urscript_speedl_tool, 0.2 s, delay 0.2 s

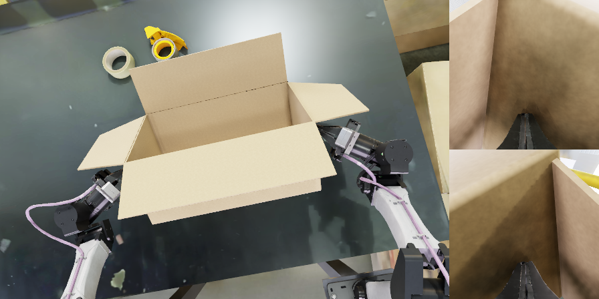R 131 777 186, -90 -5 43, 42 -34 84, 0. L -332 785 99, 71 -3 70, 67 32 -67, 0. Camera 1042, -12 98 17, 99 12 0

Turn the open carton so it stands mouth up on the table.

speedl(in_tool([-0.001, -0.103, -0.065, 0.01, -0.09, 0.07]), a=5) # right
rq_move(255) # right
speedl(in_tool([-0.001, 0.104, -0.063, -0.03, -0.08, -0.05]), a=5) # left
rq_move(255) # left
